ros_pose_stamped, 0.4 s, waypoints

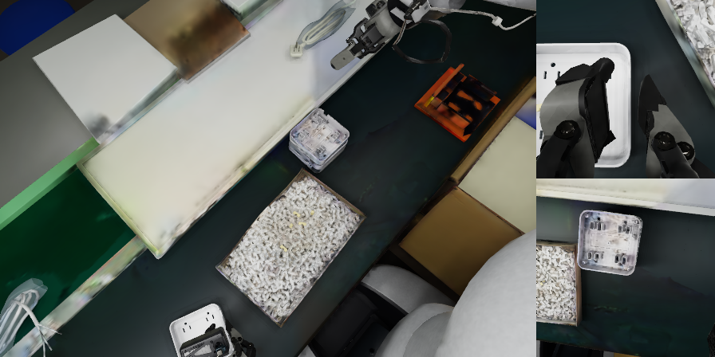R 439 -256 306, 46 11 -88, 10 -99 -7, 120. L 284 237 71, 73 -30 -61, -38 -93 -1, 15. Camera 254 143 767, 24 -25 -94, -72 -69 0
right_pose: {position: {x: 0.4388, y: -0.2564, z: 0.3063}, orientation: {x: -0.970, y: -0.040, z: -0.237, w: 0.047}}
right_gripper: {position: 0.1200}
left_pose: {position: {x: 0.2836, y: 0.2365, z: 0.0715}, orientation: {x: 0.881, y: -0.175, z: 0.432, w: 0.083}}
left_gripper: {position: 0.0146}

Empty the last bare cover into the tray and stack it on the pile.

right_pose: {position: {x: 0.4387, y: -0.2564, z: 0.3062}, orientation: {x: -0.969, y: -0.039, z: -0.238, w: 0.046}}
right_gripper: {position: 0.1206}
left_pose: {position: {x: 0.2906, y: 0.2329, z: 0.0436}, orientation: {x: 0.881, y: -0.174, z: 0.431, w: 0.083}}
